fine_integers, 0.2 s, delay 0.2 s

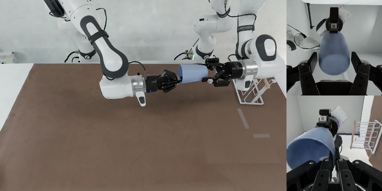R 526 135 294, -12 99 6, 0 6 -100, 6. L 521 205 330, 10 -100 0, 100 10 0, 73. Camera 1051 -49 891, -59 2 -80, 2 100 1
52595,13502,29427,-15075,-892,911,587,52133,20451,32978,11311,12537,-11398,7286

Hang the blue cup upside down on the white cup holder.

52696,13368,29473,-15063,-887,903,0,52234,20230,33075,11347,12574,-11369,2430
